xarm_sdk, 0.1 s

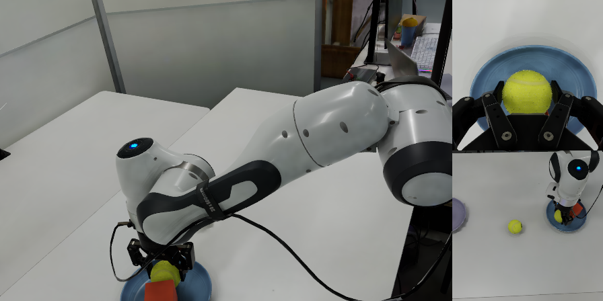R 600 376 31, -1 1 -100, -86 -51 0, 72. Camera 46 716 760, 58 -60 -55, -76 -65 -9
arm.set_servo_cartesian([600.2, 376.3, 31.0, 179.8, 0.7, -59.3])
arm.set_gripper_position(686)

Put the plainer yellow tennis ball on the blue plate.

arm.set_servo_cartesian([603.6, 376.9, 27.9, 179.4, 0.1, -59.8])
arm.set_gripper_position(809)
